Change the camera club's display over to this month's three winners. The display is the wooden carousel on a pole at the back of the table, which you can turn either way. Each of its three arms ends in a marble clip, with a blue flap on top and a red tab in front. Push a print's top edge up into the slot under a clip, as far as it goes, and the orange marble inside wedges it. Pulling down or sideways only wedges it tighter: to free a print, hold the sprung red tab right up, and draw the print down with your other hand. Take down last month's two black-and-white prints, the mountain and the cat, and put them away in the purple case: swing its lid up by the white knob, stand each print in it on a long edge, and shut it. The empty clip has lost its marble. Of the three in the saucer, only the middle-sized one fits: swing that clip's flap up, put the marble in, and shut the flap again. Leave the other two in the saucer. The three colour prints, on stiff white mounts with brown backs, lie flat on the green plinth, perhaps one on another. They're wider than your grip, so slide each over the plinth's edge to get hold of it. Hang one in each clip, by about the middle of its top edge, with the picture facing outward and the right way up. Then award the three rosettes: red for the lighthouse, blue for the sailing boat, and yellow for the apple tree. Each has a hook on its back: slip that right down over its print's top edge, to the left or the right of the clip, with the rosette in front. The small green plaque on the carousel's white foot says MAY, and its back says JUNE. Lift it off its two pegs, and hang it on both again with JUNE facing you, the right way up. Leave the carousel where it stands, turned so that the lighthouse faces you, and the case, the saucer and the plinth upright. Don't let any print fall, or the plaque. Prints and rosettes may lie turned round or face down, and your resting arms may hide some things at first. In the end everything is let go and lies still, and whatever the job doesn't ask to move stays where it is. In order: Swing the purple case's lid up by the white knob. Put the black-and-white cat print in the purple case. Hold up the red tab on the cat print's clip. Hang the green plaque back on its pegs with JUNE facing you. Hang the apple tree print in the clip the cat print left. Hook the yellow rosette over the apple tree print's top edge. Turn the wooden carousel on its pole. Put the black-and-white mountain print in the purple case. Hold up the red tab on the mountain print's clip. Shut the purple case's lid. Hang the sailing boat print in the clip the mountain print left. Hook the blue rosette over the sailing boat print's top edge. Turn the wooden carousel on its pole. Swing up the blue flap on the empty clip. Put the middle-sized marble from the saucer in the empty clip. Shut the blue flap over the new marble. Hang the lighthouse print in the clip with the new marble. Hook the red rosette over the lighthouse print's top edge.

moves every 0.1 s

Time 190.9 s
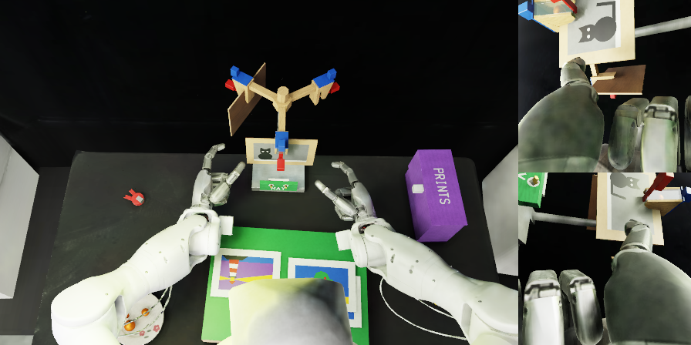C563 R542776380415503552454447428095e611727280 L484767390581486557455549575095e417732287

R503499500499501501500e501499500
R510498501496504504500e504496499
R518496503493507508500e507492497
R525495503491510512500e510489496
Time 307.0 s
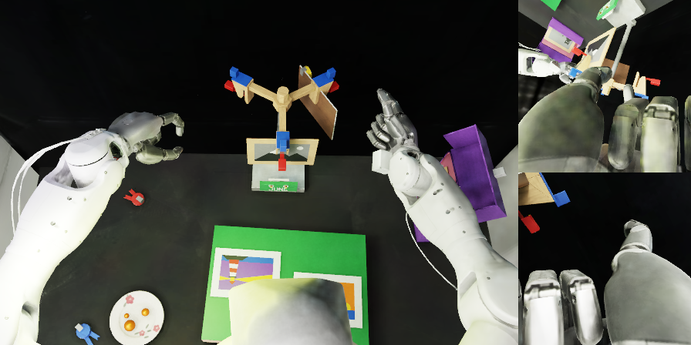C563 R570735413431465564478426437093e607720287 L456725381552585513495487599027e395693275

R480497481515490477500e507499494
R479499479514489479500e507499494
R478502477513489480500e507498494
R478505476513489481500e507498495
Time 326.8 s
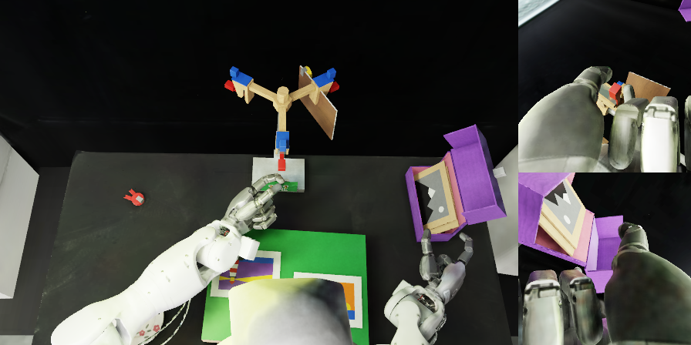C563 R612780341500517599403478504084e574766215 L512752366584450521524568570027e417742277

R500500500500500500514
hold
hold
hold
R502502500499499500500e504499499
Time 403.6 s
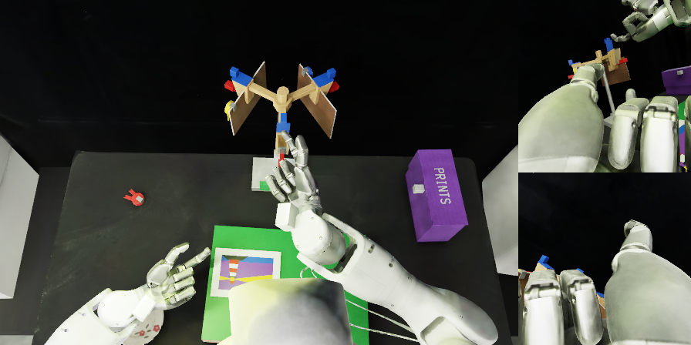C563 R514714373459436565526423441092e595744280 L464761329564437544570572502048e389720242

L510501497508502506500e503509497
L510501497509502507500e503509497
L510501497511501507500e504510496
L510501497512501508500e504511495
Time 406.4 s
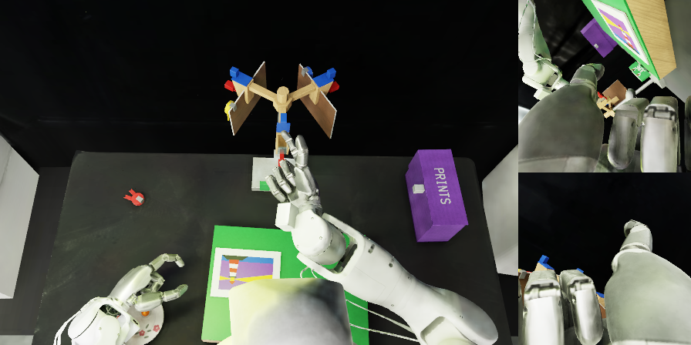C563 R514714373459436565526423441093e595744280 L451782319588545513479514597048e412744209

L478518489505500517500e510501487
L478517489504500516500e509500488
L478517488503500516500e509499488
L479516487502500515500e509499489
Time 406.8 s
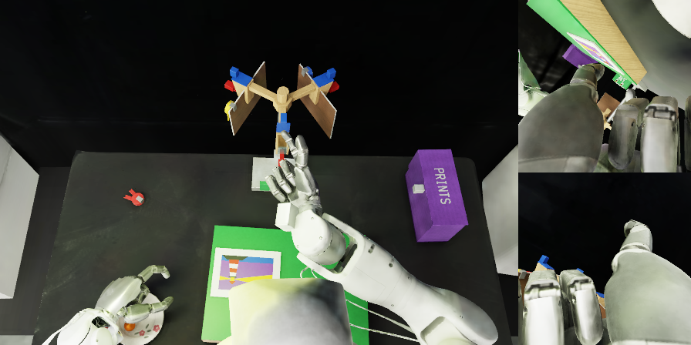C563 R514714373459436565526423441093e595744280 L441790314574565516477502597048e416744204

L480515487501501514500e508499490
L480514487500501513500e507499492
L481512488499500511500e507499492
L484511488499501510500e506499493
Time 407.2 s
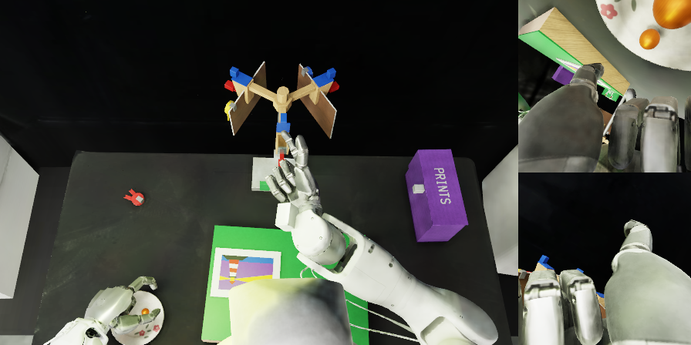C563 R514714373459436565526423441093e595744280 L432795308561578515478498598048e419743200

L486510489499501509500e505499494
L488508491500500507500e505499495
L490506493500500505500e504499496
L493504495499501504500e502500498
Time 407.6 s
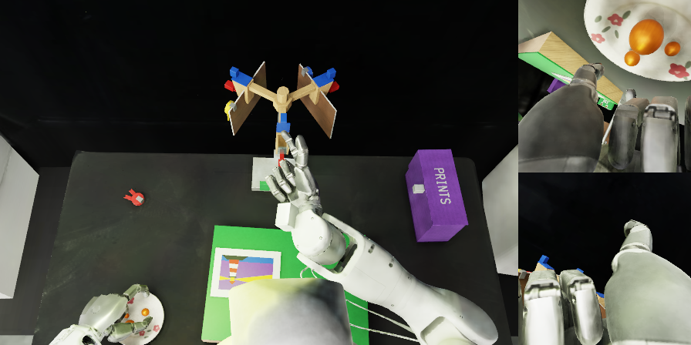C563 R514714373459436565526423441093e595744280 L428798304553583514479497598048e421743198

L496503497e501500499
L499502499e501500499
hold
hold
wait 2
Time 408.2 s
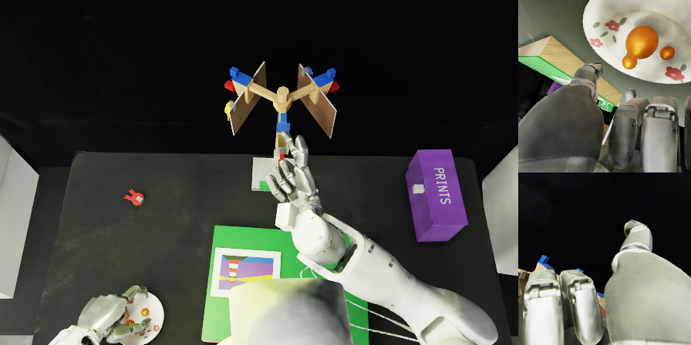C563 R514714373459436565526423441093e595744280 L427799304552584513480497598048e420743198

L499499500500500501481
L498498499500499501481
L498505499500499500495e486489500
L500512500e481487503
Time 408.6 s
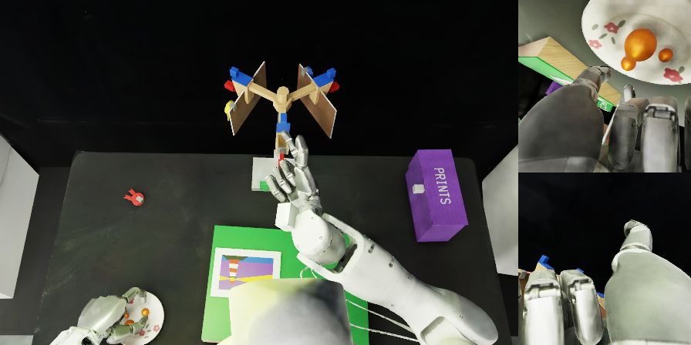C563 R514714373459436565526423441093e595744280 L427800304552584514479497598029e418741198

L500513500
L499511500
L499509500e485490505
L500508500e480486506
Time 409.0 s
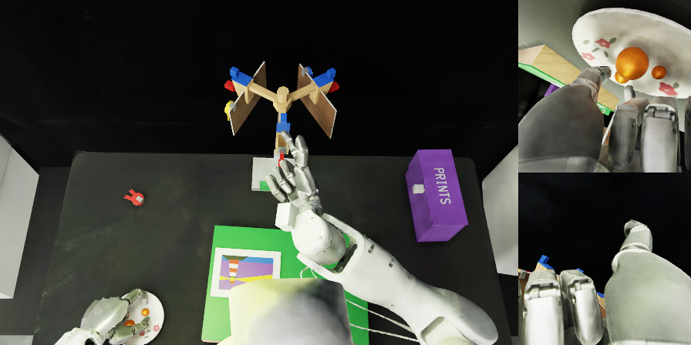C563 R514714373459436565526423441093e595744280 L427805304552584514479497598029e413738200

L500508500
L500504500500500501479
L499500501500500501479e496496501
L499500500500500500494e495496501
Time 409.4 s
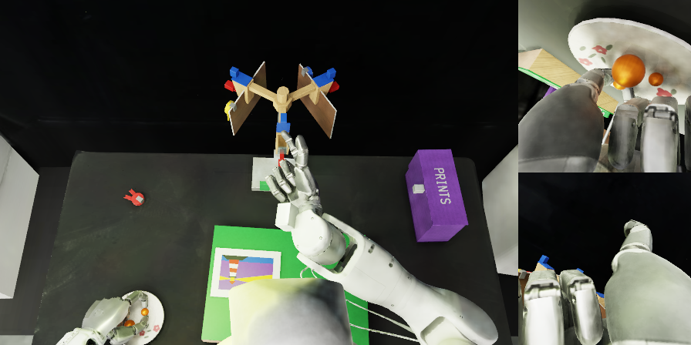C563 R514714373459436565526423441093e595744280 L427806304552585514479497598017e411736201

L500500500500500500494
L500500500500500500494
L500494500
L500488500
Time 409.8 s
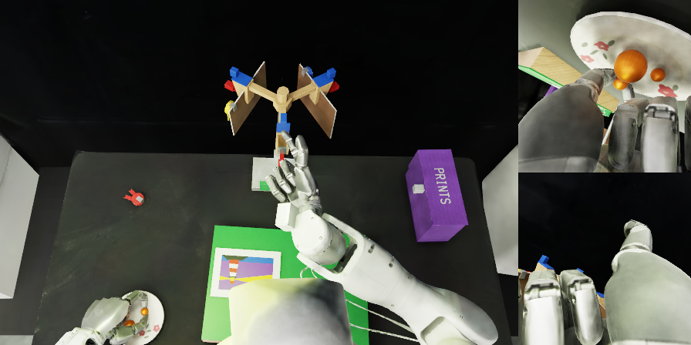C563 R514714373459436565526423441093e595744280 L427804304552584514479497598017e410735200

L499487500
L499487500e490486499
L500487500e489484499
L500492500
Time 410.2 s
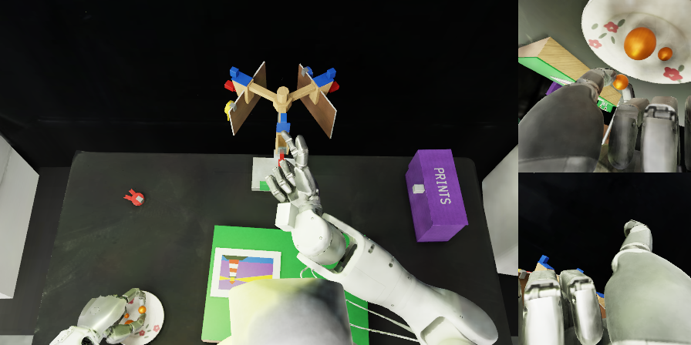C563 R514714373459436565526423441093e595744280 L427799304552584514479497598017e408731200

hold
hold
hold
R504499495502498498500e508499495
R511498485506494494500e522497486
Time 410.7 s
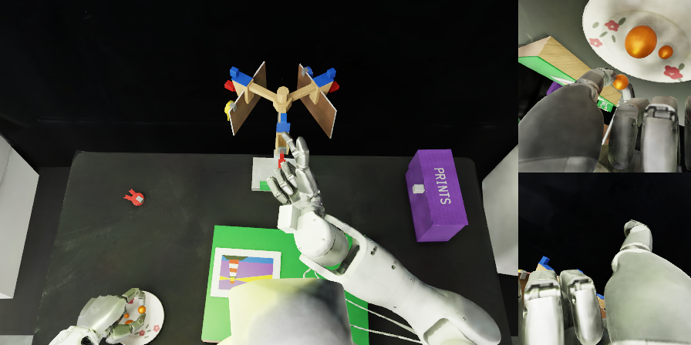C563 R515713371455436562526424440093e597744279 L427799304552584514479497598017e407730199

R512499484507493493500e525496484
R506501492503496496500e513497492
R502500499
hold
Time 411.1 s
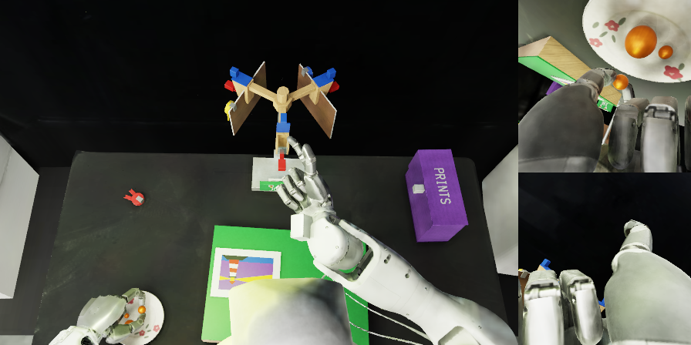C563 R517713368449435557526426438093e603743275 L427799304552584514479497598017e407730199

hold
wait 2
R512513504499502497500e505502493
R544548513496505490500e520503474
R577585514492507482500e534500456
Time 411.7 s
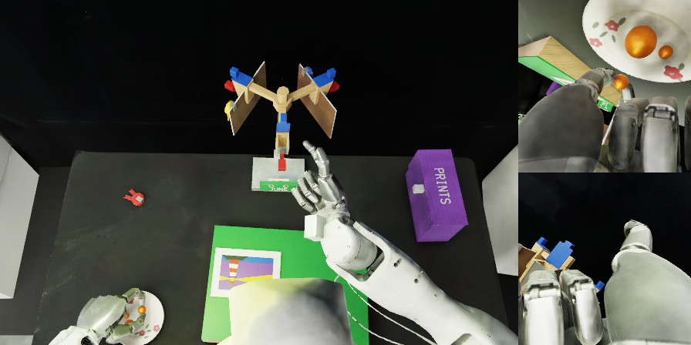C563 R530728371445444562514421441093e608743268 L427799304552584514479497598017e407730199

R593602504488505475500e539493448
R585593491487502474500e533487454
R558562488491501482500e521488470
R522524494496500493500e508495489
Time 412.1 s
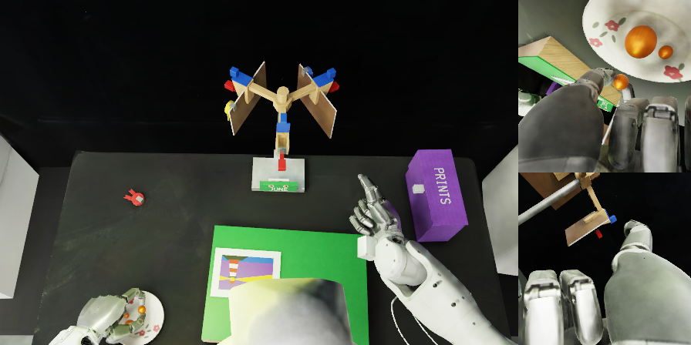C563 R560760369434472570487413453093e620739252 L427799304552584514479497598017e407730200

R504504499
hold
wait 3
L502500503501499499490e501502501
L508498513504498498490e502507504
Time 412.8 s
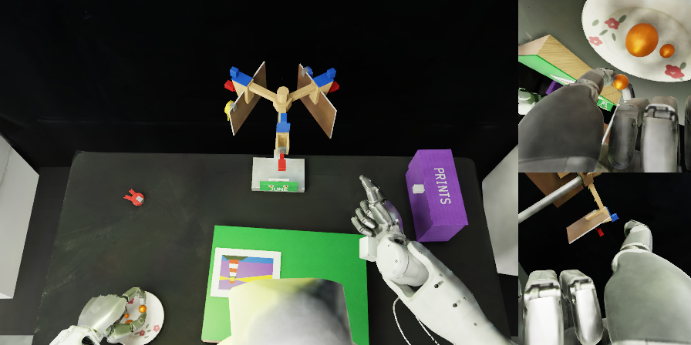C563 R560760369434472570487413453093e620739251 L428798305552584516478495597017e408732200

L515494525508496496490e504514508
L523490536511493493490e506521512
L530485546513491490490e508526518
L535477553515491488490e509529524
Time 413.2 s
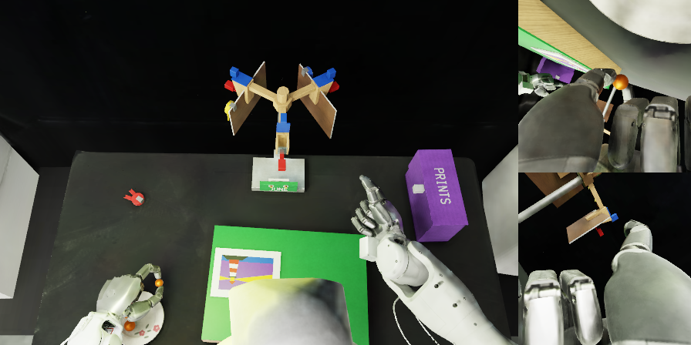C563 R560760369434472570487413453093e620739251 L439793322559572536466482592017e410741207

L539469557517490486490e511530529
L544463558517489484490e512530534
L546456557516490483490e513528540
L548450553514491481490e513525544
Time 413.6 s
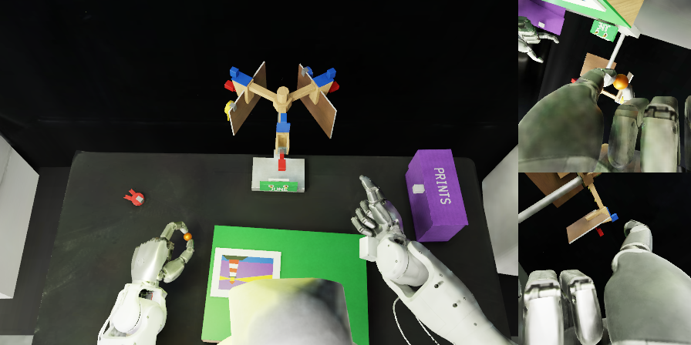C563 R560760369434472570487413453093e620739251 L458776347566545560446473580017e416753222

L549446548513493480490e513521547
L548445541511495481490e514516548
L547446533509496482490e513511547
L544449525507497483490e512506545
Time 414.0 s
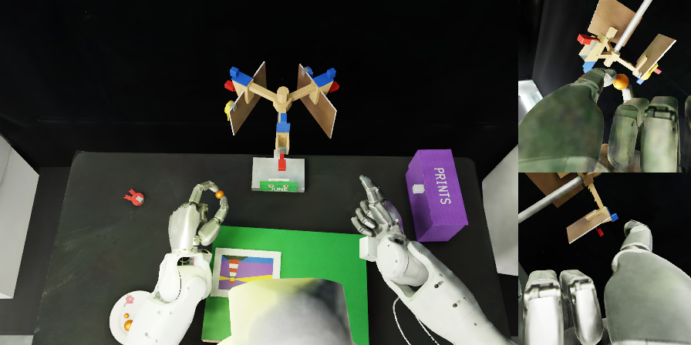C563 R560760369434472570487413453093e620739251 L479753363570515570433479571017e421759242

L540455519506499485490e511502541
L535461513505500488490e510499536
L528469509503500491490e508497529
L521478506502501493490e506497522
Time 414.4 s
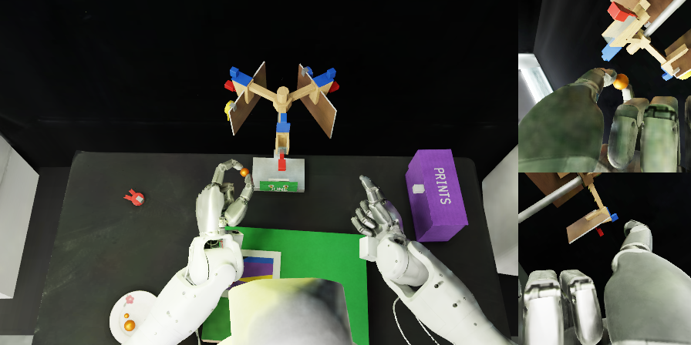C563 R560760369434472570487413453093e620739251 L493738368571499571430486570017e425759256

L512487503501501496490e503498512
L504495501e501499504
hold
hold
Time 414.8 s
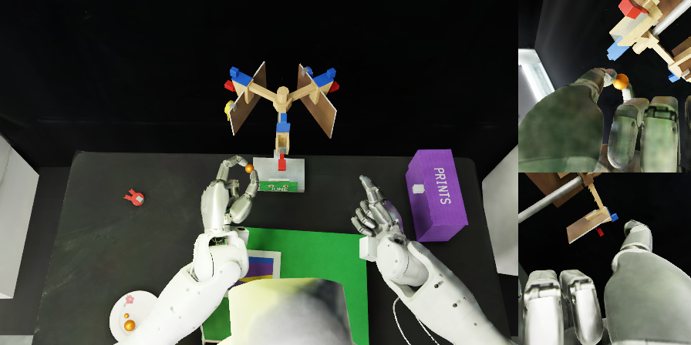C563 R560760369434472570487413453093e620739251 L495736369571497570430488570017e426758260

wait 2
L505498505500500499490e505501506
L517494517499499497490e516500520
L531488528498499496490e528498534
L542481531498501496490e534493541
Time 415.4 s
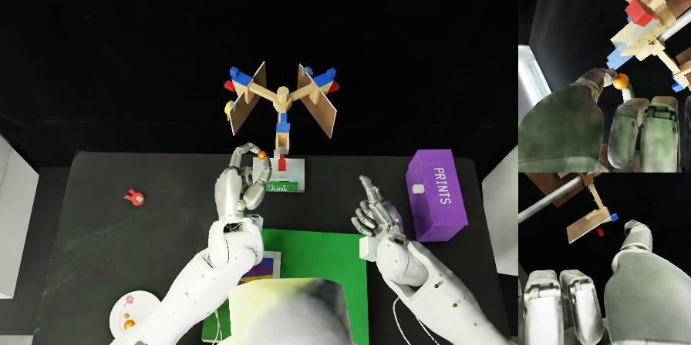C563 R560760369434472570487413453093e620739251 L504733377570496571429492570017e433758268

L542479526499502497490e531490538
L529483516e521491525
L512493506e509496510
L502499501
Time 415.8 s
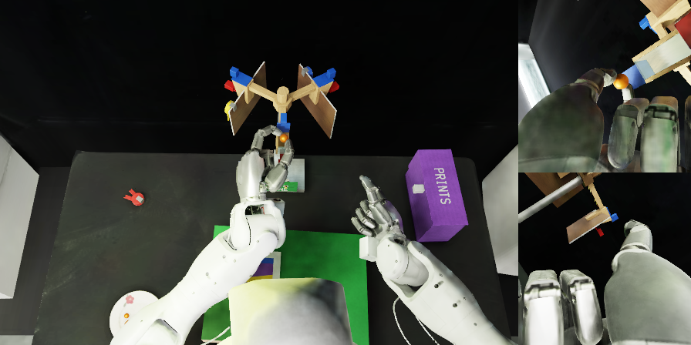C563 R560760369434472570487413453093e620739251 L514728383571495570430494571017e441755278

hold
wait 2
L499504502
L499508504499500499490
L500508505e514508492
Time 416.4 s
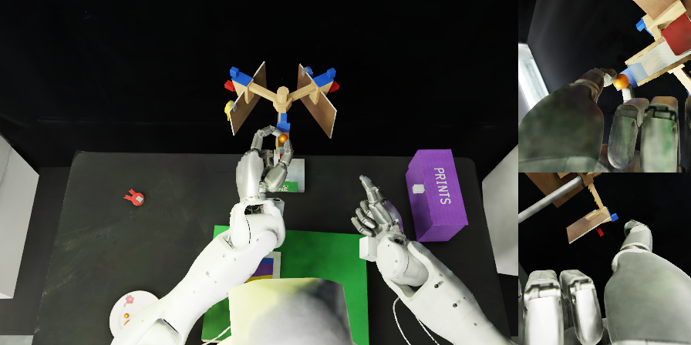C563 R560760369434472570487413453093e620739251 L514730384571495570430495571017e442755277

L500507505e516510490
L501508503
L500506503
L500504502
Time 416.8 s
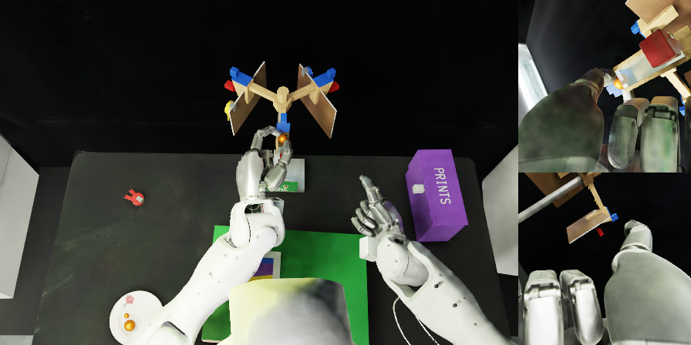C563 R560760369434472570487413453093e620739251 L514733386571495570430495571017e446758275

L500501501500500500514e506503496
L500500500500500500514e506503496
L501500500500500500510
hold
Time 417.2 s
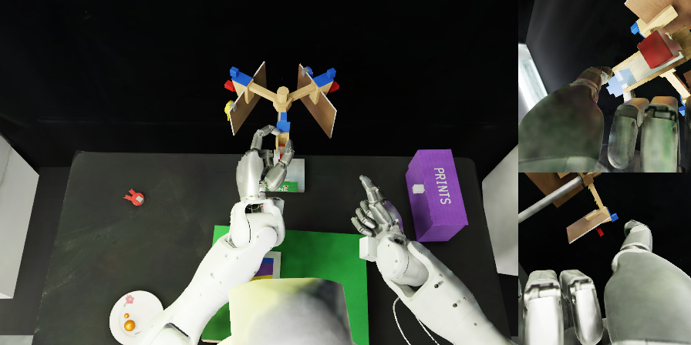C563 R560760369434472570487413453093e620739251 L514733386571495570430495571026e448758274

hold
hold
hold
L500495497
L500490494
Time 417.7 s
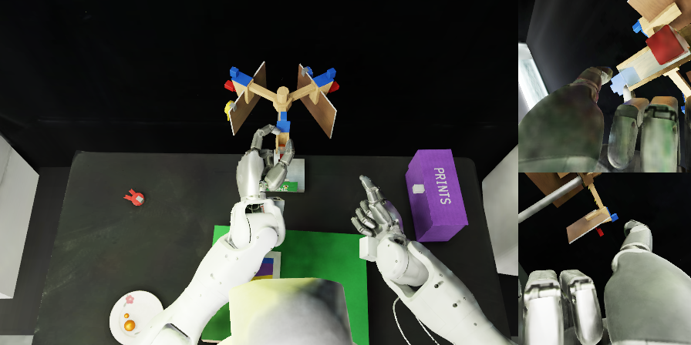C563 R560760369434472570487413453093e620739251 L514731385571495570430495571026e448758274

L499489493
L500489493
L500493496e506504494
L500498499e507504494
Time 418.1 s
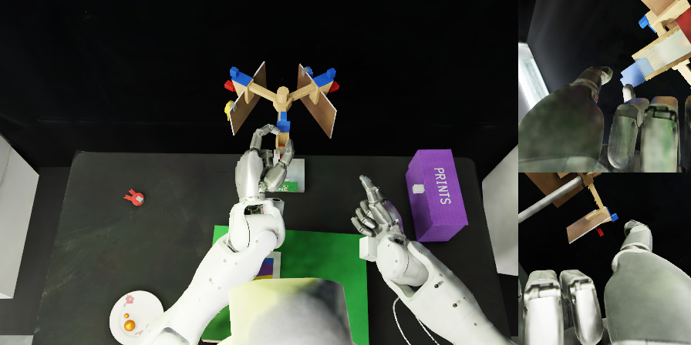C563 R560760369434472570487413453093e620739251 L513727383571495570430495571026e447759273

hold
hold
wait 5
L497495502502502501500e495498502
L490480504507507504500e481491509
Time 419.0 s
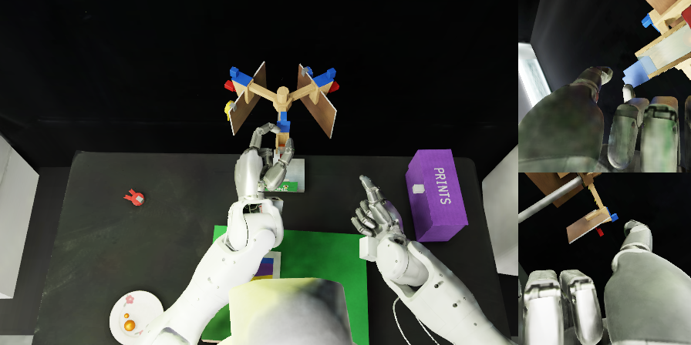C563 R560760369434472570487413453093e620739251 L513725383574494568432492573026e445758274

L481462506513511506500e466483516
L474449503516513507500e458475518
L471445497517514508500e456472515
L474451493515512506500e463474510
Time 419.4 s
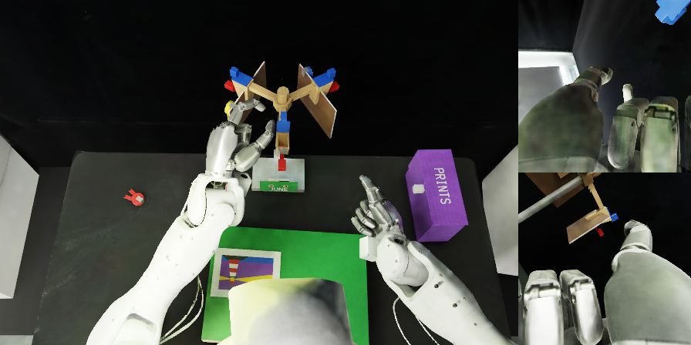C563 R560760369434472570487413453093e620739251 L503704383586488549450468580026e430749280

L482468494509507503500e477482505
L493488497503502501500e491493502
L498498499
hold
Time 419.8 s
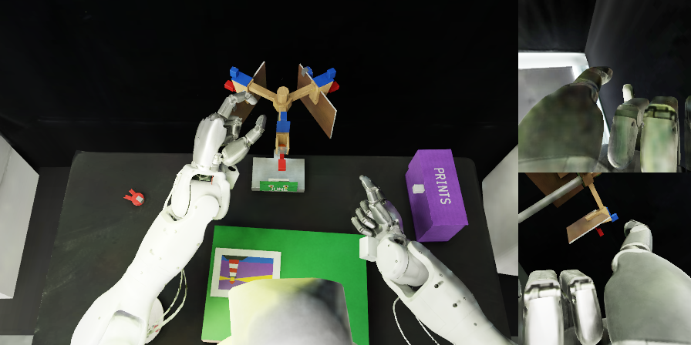C563 R560760369434472570487413453093e620739251 L499698382588487545454463580026e425745282

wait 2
L504504503499502501500e501498503
L516515510495508505500e503492510
L528527516491514509500e506485519
L532534518488518511500e507478524
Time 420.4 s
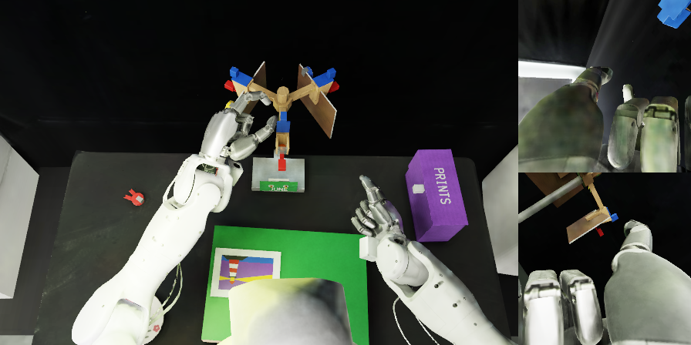C563 R560760369434472570487413453093e620739251 L508707387595500532470468590026e427740287

L529535517486520511500e509473527
L520529515486520510500e509469526
L509519513487518508500e509468524
L499509511489514506500e508470519
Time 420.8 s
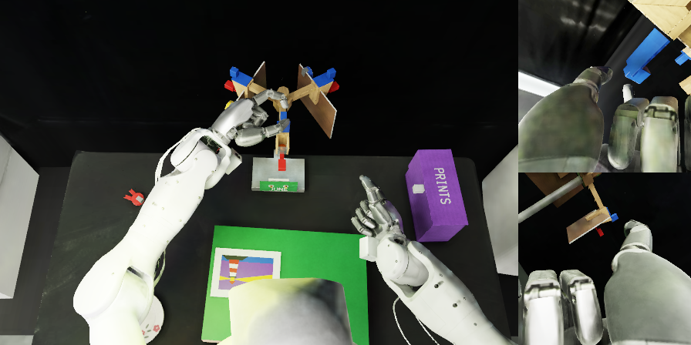C563 R560760369434472570487413453093e620739251 L514719394599517502500487599026e430728297

L495501508492510503500e506476514
L495498504496506501500e504485508
L498498501e502494503
hold
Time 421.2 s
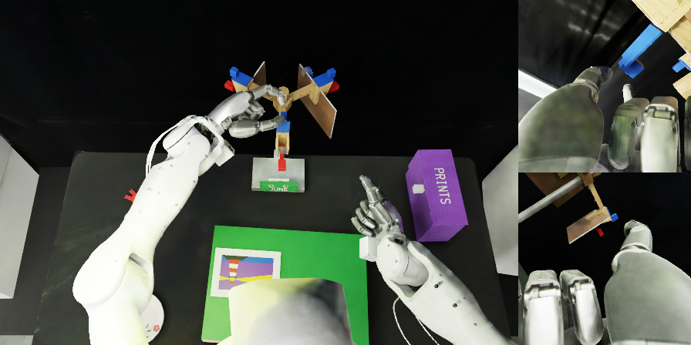C563 R560760369434472570487413453093e620739251 L513719395598519494508492599026e432722300

hold
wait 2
L501505499500500498500
L502512499501499497500
L501514499501498496500
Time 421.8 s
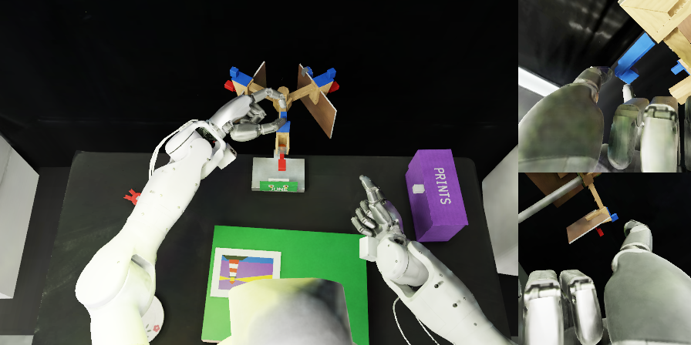C563 R560760369434472570487413453093e620739251 L513722395599516495507491599026e432724300

L501513499501498496500
L501508496500499497500
L500504493500500498500
L499500491500499498500
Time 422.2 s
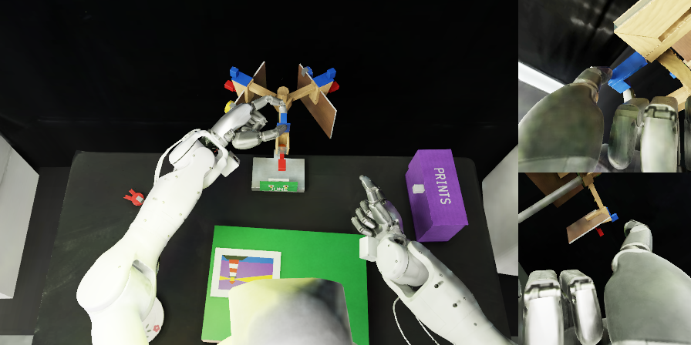C563 R560760369434472570487413453093e620739251 L514724392599511496505490599026e431727298

L499496488500498497500
L498498493
L499499492500499499500
L499499488499499498500
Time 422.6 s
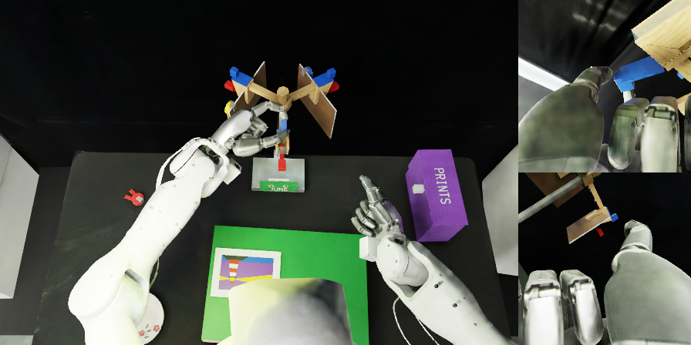C563 R560760369434472570487413453093e620739251 L514723388600508497504490599026e427730295

L498500492
L499501492
L499501489499500499500
L499502493
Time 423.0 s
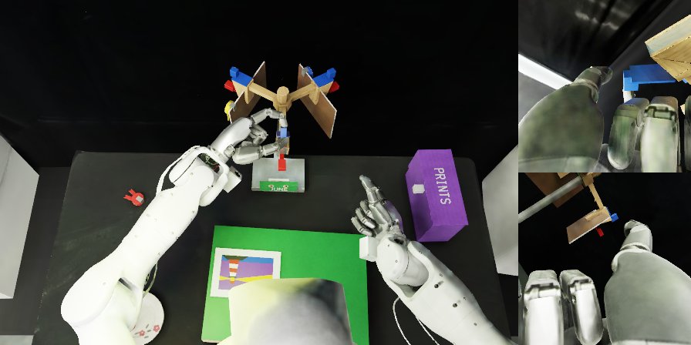C563 R560760369434472570487413453093e620739251 L514723384600506497504491600026e424731292

L499503493499499499500
L499504489
L498504492
L498505494498499500500
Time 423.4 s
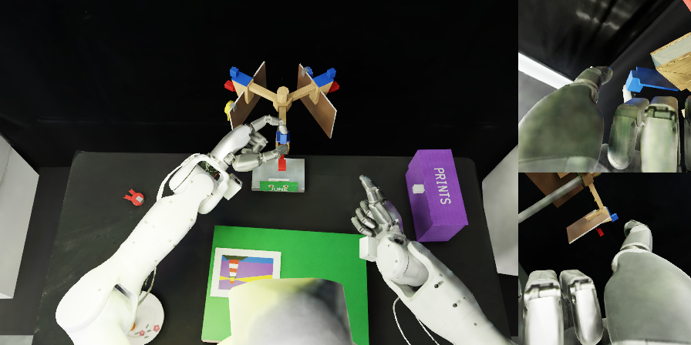C563 R560760369434472570487413453093e620739251 L514724380600505497503492600026e422732290

L499506493
L499506493498500500500
L499506494
L499507495498500500500
